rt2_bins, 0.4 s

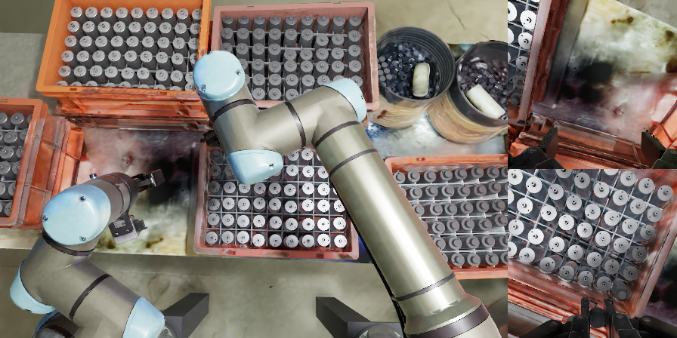R 514 73 244, 0 -1 -100, -41 91 -1, 17. L 404 296 264, 33 12 -94, -33 94 0, 88. Camera 268 11 1013, 22 3 -97, 2 -100 -2

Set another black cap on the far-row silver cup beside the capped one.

0 127 139 54 128 128 123 255 128 128 128 128 128 128 1
